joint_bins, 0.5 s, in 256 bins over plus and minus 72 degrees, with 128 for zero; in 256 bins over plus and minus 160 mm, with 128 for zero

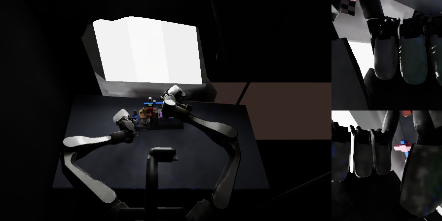R joints 0 -96 82 -62 -69 -31, 547 -108 201, 0 -26 -97, -100 -3 1, 25, tips 29 99 70, 32 49 74, 19 75 5, 35 73 -7, 50 72 -24. L joints 30 -71 64 -99 -72 98, 525 179 72, 65 -58 -50, 64 77 -6, 22, tips 38 -102 66, 38 -54 68, 19 -76 8, 34 -73 -5, 46 -74 -24. Camera -130 -3 1137, 57 -1 -82, 0 -100 2

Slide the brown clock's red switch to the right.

127 129 127 127 129 129 28 128 124 127 128 131 127 128 128 128 128 128 128 128 128 128 128 126 130 129 128 128 31 128 131 127 128 127 128 128 128 128 128 128 128 128 128 128
